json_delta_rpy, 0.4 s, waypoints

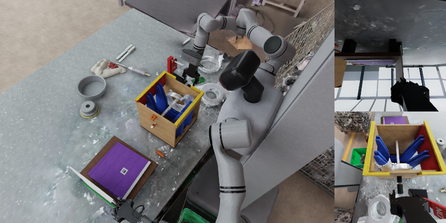R 319 -135 183, 1 26 -97, 100 -5 0, 55. L 246 546 166, 96 0 -27, 0 100 0, 5. Camera -27 595 1090, 31 -46 -83, -83 -56 0

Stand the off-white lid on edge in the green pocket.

{"right": {"position": {"x": 0.2, "y": 0.0, "z": 0.0}, "grip": 0.86}, "left": {"position": {"x": 0.8, "y": -2.2, "z": -13.0}, "rotation": {"roll": -0.1, "pitch": -0.1, "yaw": -0.3}, "grip": 0.00}}
